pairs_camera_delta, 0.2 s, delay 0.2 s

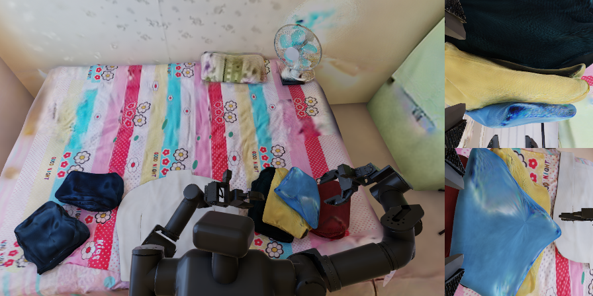R 452 209 1185, -62 45 64, -1 -82 57, 82. L 181 264 1225, 89 26 37, 45 -49 -75, 82. Camera 1296, 1 -57 -82

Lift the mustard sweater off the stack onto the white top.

R: position x=+0 y=+0 z=+0 rotation rx=+0.0 ry=+0.0 rz=-0.1 | L: position x=+6 y=+5 z=-2 rotation rx=-0.9 ry=+0.7 rz=+0.1
